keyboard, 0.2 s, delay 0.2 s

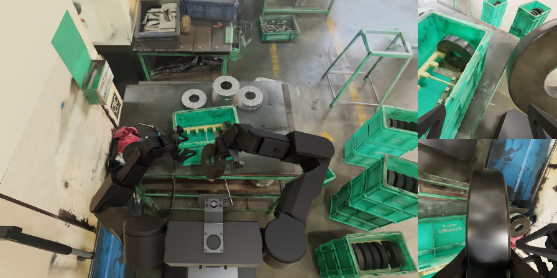R 39 904 460, -46 88 -12, -84 -47 -27, 31. L -81 943 525, 80 52 31, 44 -15 -89, 84. Camera 1245, 0 86 51, 100 0 0

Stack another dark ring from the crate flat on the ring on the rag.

R> x31 L> d3 s6 k1 q1 l1
